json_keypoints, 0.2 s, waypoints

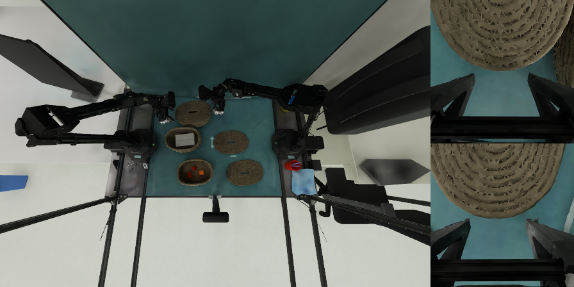R 214 9 100, -6 31 -95, 99 15 -1, 66. L 173 266 92, 6 -31 -95, -99 -15 -1, 65. Camera -159 4 786, 21 -1 -98, 0 -100 1
{"right": {"points": [220.9, -28.6, 214.3, 171.7, 2.0, 100.7, 256.7, 15.1, 100.0]}, "left": {"points": [166.1, 303.0, 205.8, 130.5, 259.7, 91.5, 215.1, 272.4, 92.3]}}

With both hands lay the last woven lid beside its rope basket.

{"right": {"points": [220.0, -28.0, 203.5, 169.8, 1.3, 89.9, 255.4, 14.2, 88.4]}, "left": {"points": [168.1, 298.6, 199.3, 131.4, 256.2, 84.7, 216.9, 269.2, 85.2]}}
